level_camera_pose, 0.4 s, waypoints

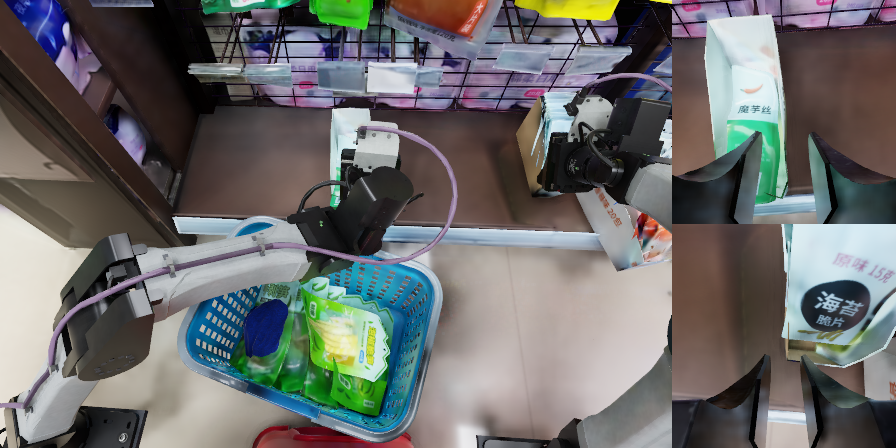R 383 635 423, -5 72 69, 100 2 5, 24. L 41 571 399, 13 25 96, 99 2 -14, 37. Camera 710, -3 89 46, 100 3 0
R596659356495572569600502505024 L510643350513525596599502486037

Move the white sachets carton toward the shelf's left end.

R596668360496572569600503504024 L511650357512526596599502487037
